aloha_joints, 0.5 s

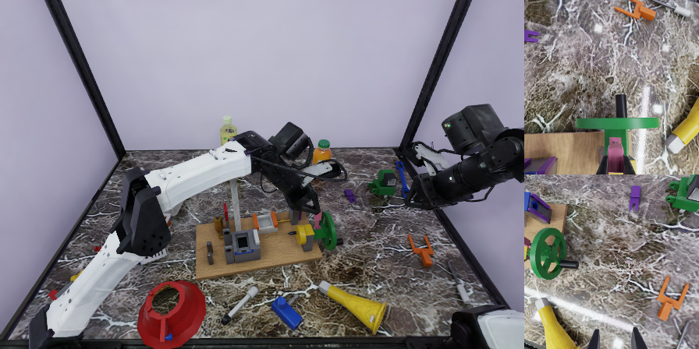R joints 14 62 68 -69 -6 -2, 236 -332 222, 42 21 -88, 27 -96 -10, 22. L joints -55 144 144 -57 24 13, 290 -134 141, -6 -65 -76, -96 -18 23, 11. Camera -171 -6 653, 76 1 -65, 0 -100 -1
[-0.960, 2.515, 2.517, -0.996, 0.424, 0.233, 0.11, 0.238, 1.086, 1.188, -1.196, -0.109, -0.036, 0.23]

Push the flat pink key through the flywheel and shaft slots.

[-0.957, 2.531, 2.535, -0.999, 0.422, 0.236, 0.00, 0.238, 1.086, 1.188, -1.196, -0.109, -0.036, 0.23]
